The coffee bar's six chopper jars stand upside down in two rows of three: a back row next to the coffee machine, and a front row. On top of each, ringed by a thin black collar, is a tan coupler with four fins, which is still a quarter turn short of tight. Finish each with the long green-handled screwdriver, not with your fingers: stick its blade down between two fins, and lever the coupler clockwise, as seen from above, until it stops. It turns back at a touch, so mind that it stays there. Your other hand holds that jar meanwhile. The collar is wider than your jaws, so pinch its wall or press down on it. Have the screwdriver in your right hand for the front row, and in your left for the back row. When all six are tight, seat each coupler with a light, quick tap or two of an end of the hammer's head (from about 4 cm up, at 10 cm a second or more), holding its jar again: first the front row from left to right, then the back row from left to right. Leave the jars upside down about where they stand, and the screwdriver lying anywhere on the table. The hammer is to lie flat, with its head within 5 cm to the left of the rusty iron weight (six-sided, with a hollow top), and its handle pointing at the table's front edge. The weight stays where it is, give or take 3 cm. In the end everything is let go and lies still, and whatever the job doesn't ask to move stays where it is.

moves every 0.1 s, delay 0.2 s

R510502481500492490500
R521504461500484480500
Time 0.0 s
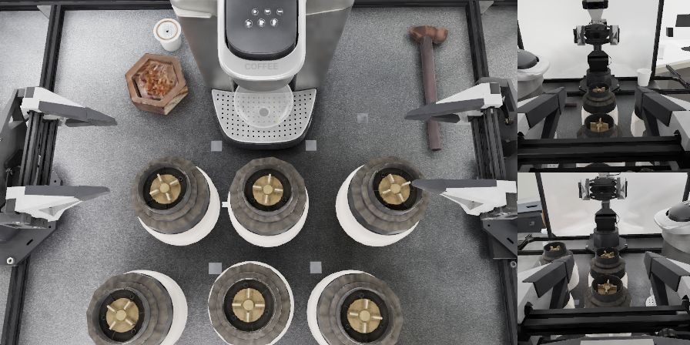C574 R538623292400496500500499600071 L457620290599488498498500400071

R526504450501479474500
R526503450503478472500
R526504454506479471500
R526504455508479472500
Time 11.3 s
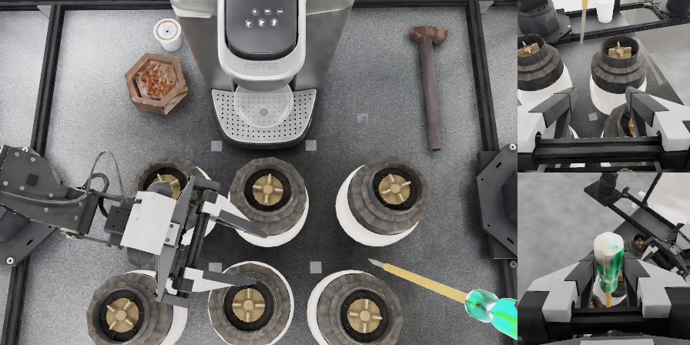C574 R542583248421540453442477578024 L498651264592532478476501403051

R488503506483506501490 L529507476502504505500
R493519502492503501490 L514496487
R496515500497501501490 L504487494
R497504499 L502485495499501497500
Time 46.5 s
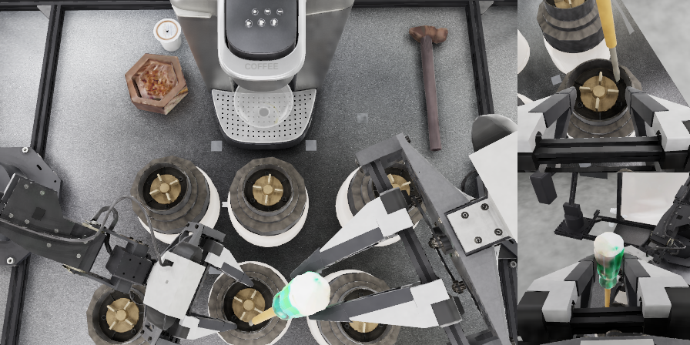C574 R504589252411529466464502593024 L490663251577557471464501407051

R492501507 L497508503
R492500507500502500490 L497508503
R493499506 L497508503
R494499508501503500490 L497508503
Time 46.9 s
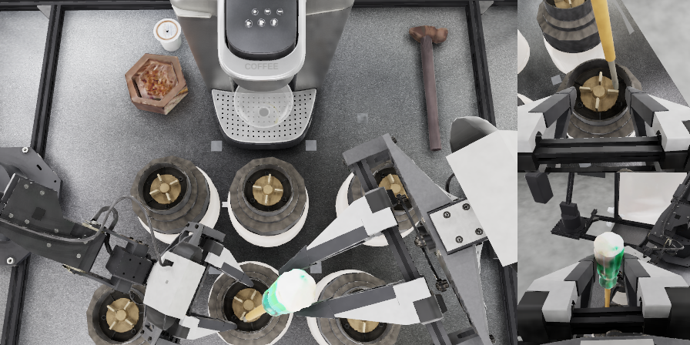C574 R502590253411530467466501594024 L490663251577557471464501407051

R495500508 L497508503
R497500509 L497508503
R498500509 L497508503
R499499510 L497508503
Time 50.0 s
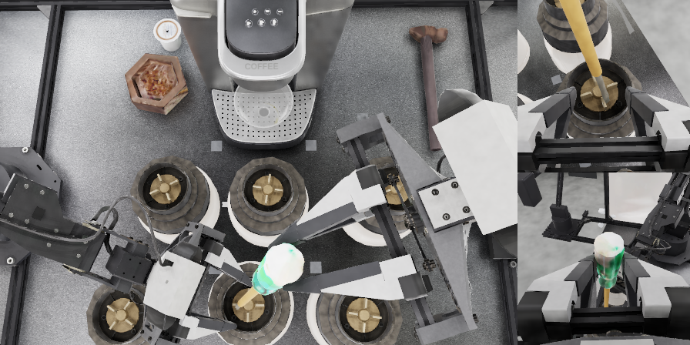C574 R500590258409530471470501595024 L490663251577558471464501407051

R503476500 L497478501
R499472498 L485473499500502500500
R497468490495499501490 L474469497499503498500
R497472487494498501490 L473476497499503498500
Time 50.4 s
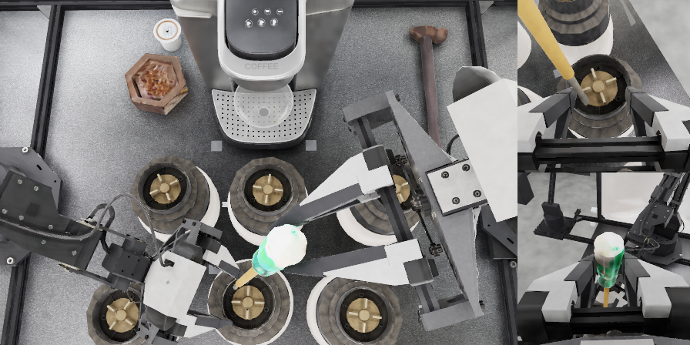C574 R500584261409531474472496596024 L488661252574562473464502407051

R489482485494498501490 L467487495499505499500
R481489483494498501490 L462495494499506499500
R476494482494498501490 L458496494499506499500
R483493485494498502490 L470497495499505499500
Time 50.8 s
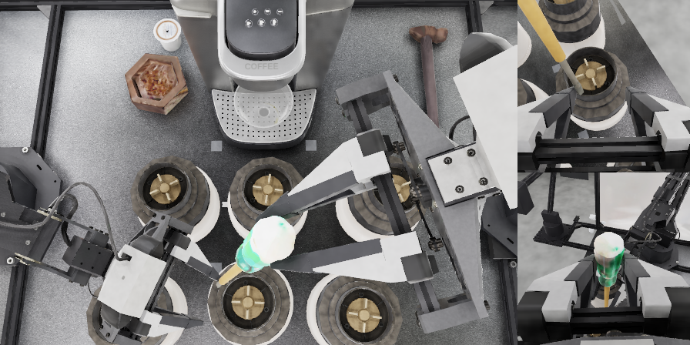C574 R496579260408530474472496596024 L477655252573560469459502409051

R483492484494498502490 L471497496500505499500
R481490483494498502490 L466499497500506500500
R477491481494498502490 L459499496500507500500
R485491483494498502490 L470500496499505500500
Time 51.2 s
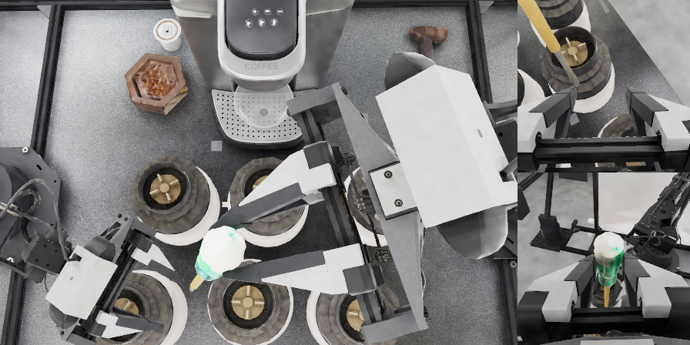C574 R488580259408529475472496596024 L465654251572560464454502411051

R483491483494498503490 L470502496499506500500
R478490482493499503490 L466503497500507500500
R476491481493499503490 L463503496500508500500
R477493481493498503490 L475510496500506501500
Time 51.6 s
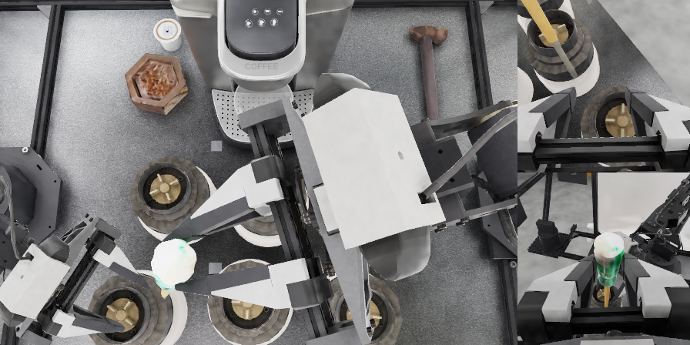C574 R480581257407528475473496596024 L454655250569559459447502415051

R481493481493498503490 L488514498500503501500
R484495482493498502490 L495515499
R490492483494498502490 L498511499
R494493485494498502490 L500506498
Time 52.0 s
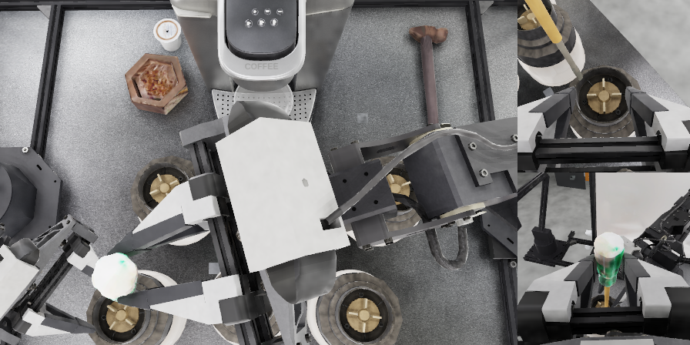C574 R472582255407527475473496596024 L447657249567560456443502418051

R496492485494498502490 L500504498
R497493485494498502490 L500503498
R498493485494498502490 L500502498
R499493485493498502490 L500502498
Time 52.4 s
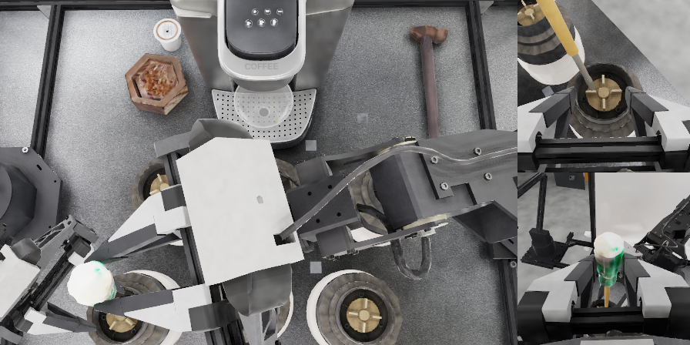C574 R467585254407526476474495596024 L447659250567559455443502418051

R499492485493498502490 L500502498
R500491485493498501490 L501501498
R502490486494498501490
R504488487493498501490
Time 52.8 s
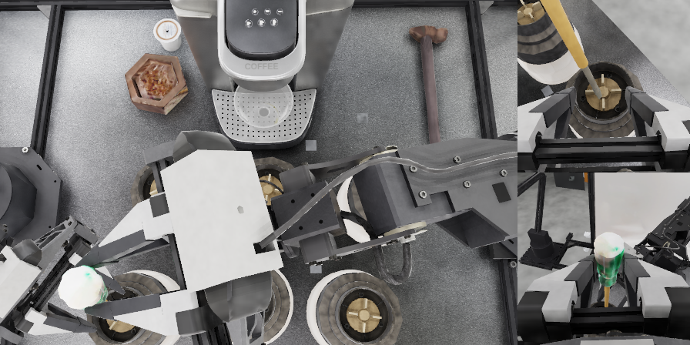C574 R465587254407526476474495596024 L447660249566560455443502418051

R505487487493498501490
R505487486493497501490
R506487486494498502490
R506488486494498502490
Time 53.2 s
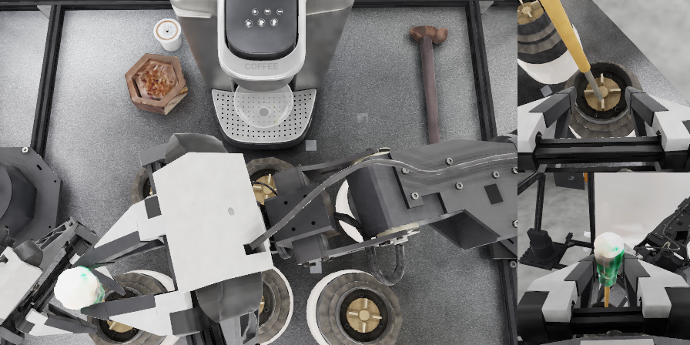C574 R465587254407526476474496596024 L447660249566560455443502418051

R505490488495498501490
R505491489497498501490
R504493493
R503497497
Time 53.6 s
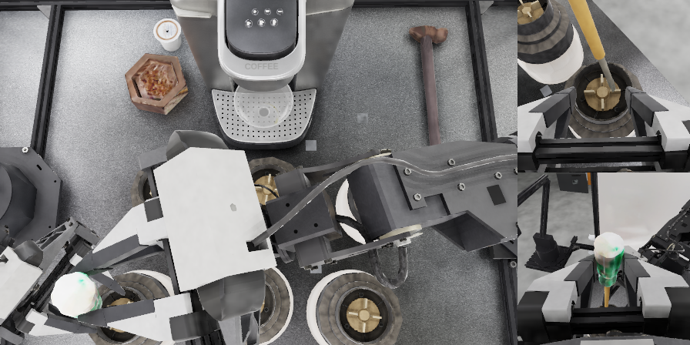C574 R465585252407524474473499596024 L447660249566560455443502418051

R502497500
R502497500
R502497500
R502497500
R501498501
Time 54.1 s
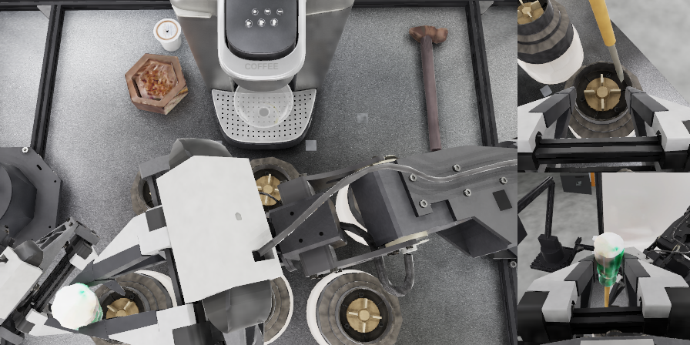C574 R465585251407524473472500596024 L447660249566560455443502418051

R501498501
R501498501
hold
hold
hold
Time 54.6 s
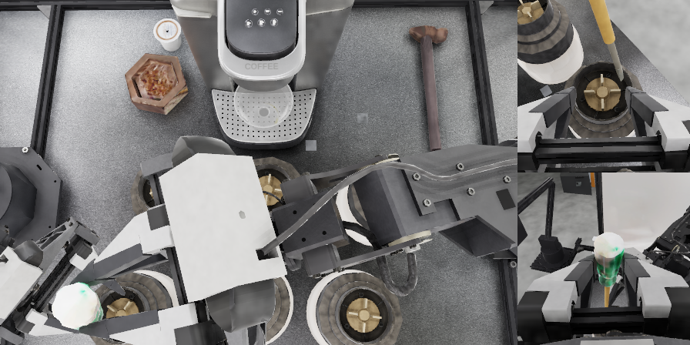C574 R466584251407524473472500596024 L447660249566560455443502418051

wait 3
R506504505 L499507500
R513509509 L498514500
R510516507 L496519501
R504520505 L495522502
R499523504 L495517503
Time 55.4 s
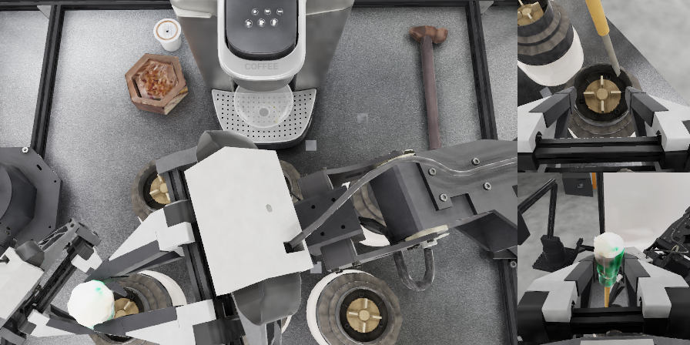C574 R470584251407522472471501596024 L447662249567559455443502418051

R498520504 L496511502
R498514504 L496509503
R498509504 L496509503
R494509504500502499490 L496509503
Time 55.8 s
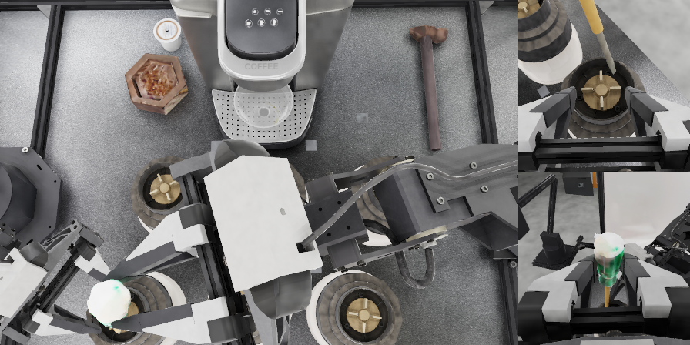C574 R470589251407523472471501596024 L447663249567558455443502418051

R491509503 L496509503
R489509504 L496509502
R488510504 L496509503
R486511505 L496509503
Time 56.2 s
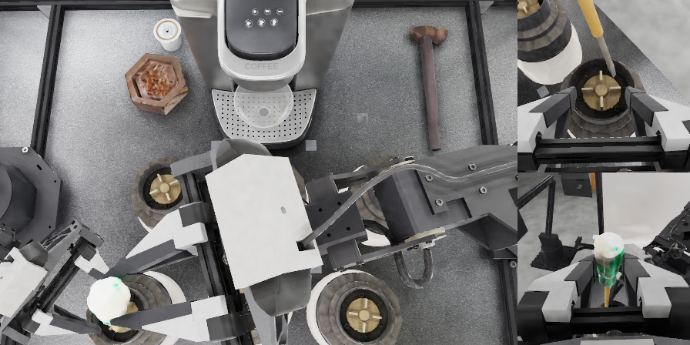C574 R469588252406522473472501596024 L447663249568558454443501418051

R486511506501502498490 L496508502
R487511506501502498490 L497507502
R488511505 L497507502
R488512506 L497508502
